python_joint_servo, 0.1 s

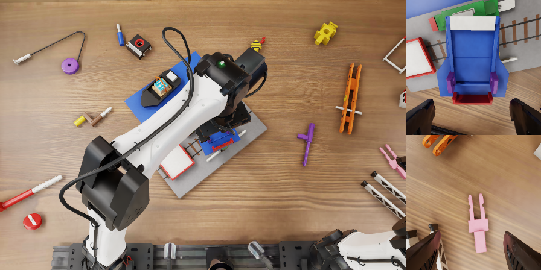R joints -58 94 61 -50 -26 -81, 225 -469 101, 43 14 -89, 39 -92 4, 59. L joints -43 116 104 -78 -1 -67, 287 -8 149, 0 1 -100, 42 -91 0, 68. Camera 29 21 890, 31 1 -95, -1 -100 -1
right.servo_j([-1.017, 1.649, 1.068, -0.872, -0.454, -1.408])
right.gripper.move(0.059)
left.servo_j([-0.746, 2.019, 1.811, -1.369, -0.019, -1.172])
left.gripper.move(0.068)

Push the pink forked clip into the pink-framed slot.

right.servo_j([-1.050, 1.636, 1.103, -0.921, -0.417, -1.391])
right.gripper.move(0.060)
